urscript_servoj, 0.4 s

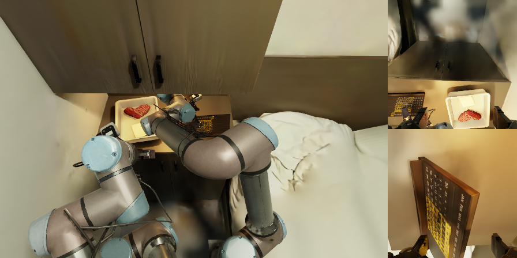R joints -56 -119 -90 -69 57 121, 665 -101 114, 20 -53 -82, 98 14 14, 88. L joints -62 -38 -117 -90 78 24, 283 143 402, 47 2 -88, -4 100 0, 88. Camera -87 -41 1088, 57 -2 -82, -2 -100 2
servoj([-0.9854, -2.0784, -1.5765, -1.2051, 0.9906, 2.1078]) # right
rq_move(0) # right
servoj([-1.0774, -0.6591, -2.0426, -1.5745, 1.3686, 0.4156]) # left
rq_move(0) # left

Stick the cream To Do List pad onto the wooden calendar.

servoj([-1.0774, -1.9089, -1.9732, -0.3700, 1.2879, 2.1082]) # right
servoj([-1.1776, -0.9250, -2.2358, -1.1680, 1.4374, 0.2428]) # left
